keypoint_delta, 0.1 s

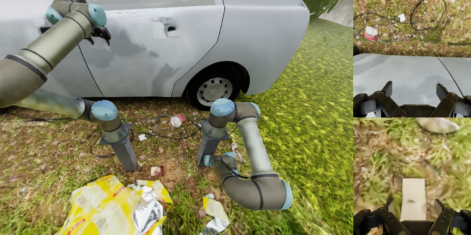R 455 1216 447, 17 93 33, 89 0 -45, 81. L -446 348 911, -3 89 45, -100 0 -7, 88. Camera 1248, 2 74 67, 100 -3 0

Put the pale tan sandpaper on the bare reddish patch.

R501505501504499498495499502
